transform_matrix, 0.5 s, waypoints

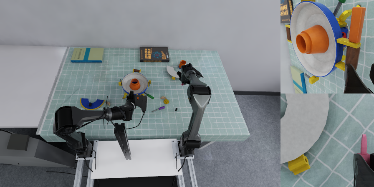R 464 -361 56, 18 -21 -96, -78 -62 -1, 13. L 247 24 170, 70 -7 -71, -71 7 -70, 26. Camera -194 -8 968, 52 -2 -85, -1 -100 2
right matrix: 0.597 -0.781 0.184 0.464 -0.752 -0.624 -0.210 -0.361 0.279 -0.013 -0.960 0.056; gripper: 0.013
left matrix: -0.101 -0.706 0.701 0.247 -0.995 0.072 -0.071 0.024 -0.001 -0.705 -0.710 0.170; gripper: 0.026

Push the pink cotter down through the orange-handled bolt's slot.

right matrix: 0.610 -0.772 0.182 0.462 -0.746 -0.636 -0.198 -0.350 0.268 -0.015 -0.963 0.064; gripper: 0.000
left matrix: -0.090 -0.709 0.700 0.246 -0.996 0.061 -0.066 0.024 0.004 -0.703 -0.711 0.169; gripper: 0.025
